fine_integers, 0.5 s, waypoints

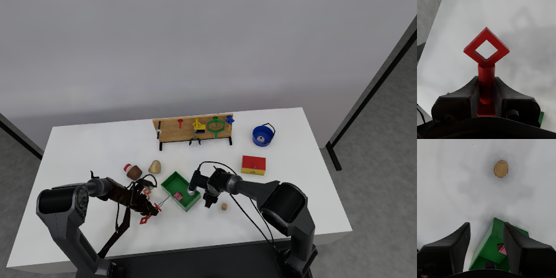R 279 -53 111, 22 8 -97, -89 42 -16, 42. L 234 184 76, -15 -55 -82, 64 58 -51, 16. Camera -89 -33 1042, 56 -3 -83, -8 -100 -2
27911,-5330,11145,-15762,24472,-692,4208,23391,18427,7620,10695,27335,-9200,1586

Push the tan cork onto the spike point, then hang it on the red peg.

24634,-9668,6302,-20960,26085,-2773,4310,23391,18429,7620,10694,27335,-9200,0
